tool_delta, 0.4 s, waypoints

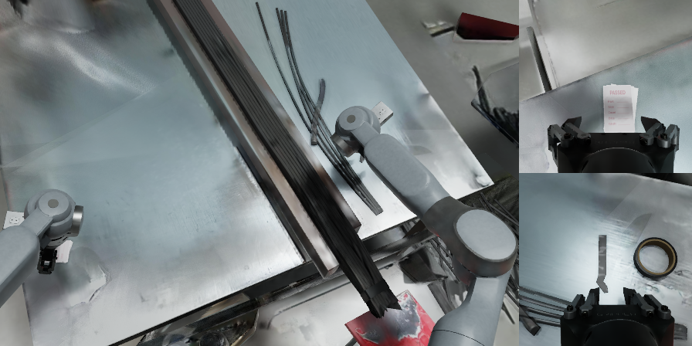R 297 1130 590, 30 92 26, 64 1 -77, 37. L -524 1128 314, -40 92 1, 1 -1 100, 92. Camera 1197, 0 90 43, 100 0 0

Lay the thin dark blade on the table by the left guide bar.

R536487542498499502499 L530516542503500496499
